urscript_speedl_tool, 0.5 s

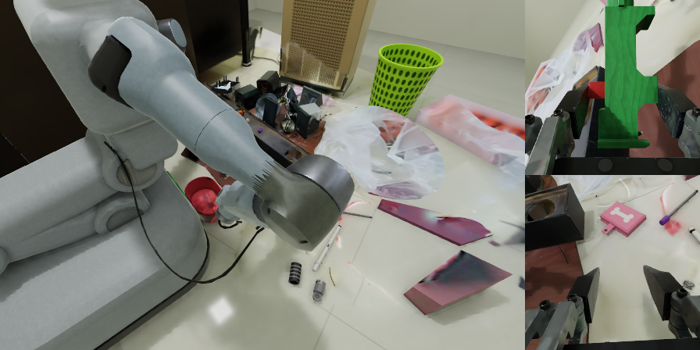R 85 730 565, 54 64 55, 61 16 -78, 45. L -16 757 806, 87 29 -41, -48 73 -49, 57. Camera 893, 0 74 68, 100 0 0

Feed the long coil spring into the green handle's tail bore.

speedl(in_tool([-0.082, 0.080, 0.043, -0.58, 0.09, 0.32]), a=5) # right
rq_move(141) # right
speedl(in_tool([0.000, 0.000, 0.000, 0.00, 0.00, 0.00]), a=5) # left
rq_move(212) # left
